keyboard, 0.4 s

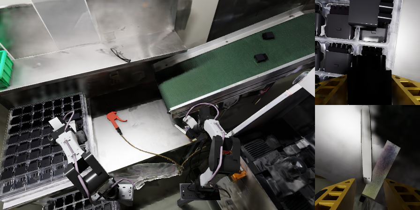R 231 936 445, -25 94 22, 68 1 73, 37. L -419 858 353, -16 94 30, 90 2 43, 50. Camera 983, 2 82 57, 100 -2 0

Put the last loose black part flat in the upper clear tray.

R> s1 x1 L> a10 f19 s3 e1 x42
